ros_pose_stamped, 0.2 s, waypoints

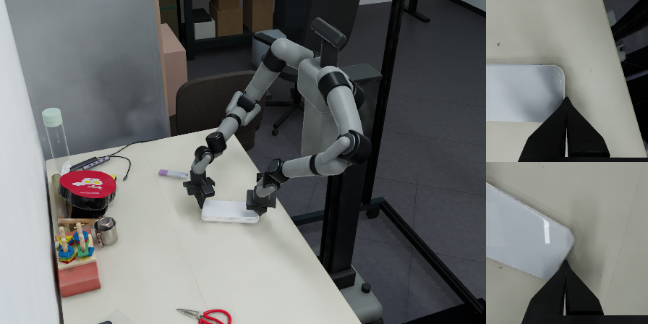R 466 14 29, 4 24 -97, 100 5 5, 0. L 280 125 25, -7 -26 -96, -91 41 -4, 0. Camera 865 1483 1254, -29 -77 -56, -93 36 0
right_pose: {position: {x: 0.4658, y: 0.0138, z: 0.0286}, orientation: {x: -0.682, y: -0.721, z: -0.102, w: 0.070}}
right_gripper: {position: 0.0000}
left_pose: {position: {x: 0.2801, y: 0.1247, z: 0.0246}, orientation: {x: 0.535, y: -0.834, z: 0.089, w: 0.101}}
left_gripper: {position: 0.0000}

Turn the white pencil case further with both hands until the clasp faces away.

right_pose: {position: {x: 0.4235, y: -0.0129, z: 0.0286}, orientation: {x: -0.685, y: -0.717, z: -0.093, w: 0.086}}
left_pose: {position: {x: 0.3167, y: 0.1643, z: 0.0246}, orientation: {x: 0.427, y: -0.895, z: 0.110, w: 0.064}}
